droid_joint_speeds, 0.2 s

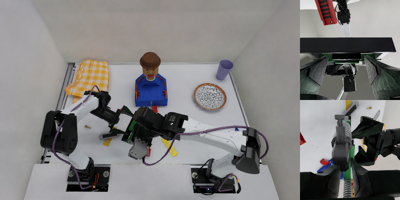R joints 69 85 77 -45 -5 -94, 161 58 211, 12 60 -79, 22 76 61, 20. L joints -12 95 60 -72 66 -61, 188 92 184, -31 -86 -39, 91 -39 15, 84. Camera -139 -17 935, 53 2 -85, 1 -100 -2

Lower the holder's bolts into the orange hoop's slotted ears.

[0.00, 0.00, 0.00, 0.00, 0.00, 0.00, 1.00, -0.01, 0.00, 0.00, 0.02, 0.00, -0.03, 0.12]
